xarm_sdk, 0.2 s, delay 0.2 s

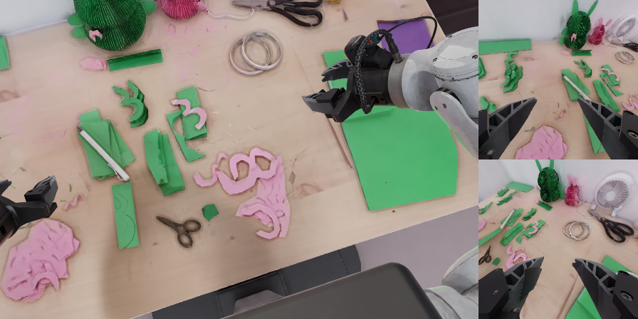R 354 -198 131, 47 49 -73, 58 -80 -15, 54. L 340 299 132, 61 -23 -76, -25 -96 10, 70. Camera 103 22 786, 26 -8 -96, -30 -95 0
right.set_servo_cartesian([353.6, -198.4, 131.3, -168.1, -41.5, 28.2])
right.set_gripper_position(581)
left.set_servo_cartesian([339.9, 298.7, 131.7, 172.6, -40.2, -9.5])
left.set_gripper_position(759)

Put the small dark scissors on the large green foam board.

right.set_servo_cartesian([322.6, -146.6, 121.1, -170.0, -35.3, 34.4])
right.set_gripper_position(485)
left.set_servo_cartesian([327.7, 291.2, 125.8, 173.5, -34.9, -9.3])
left.set_gripper_position(752)
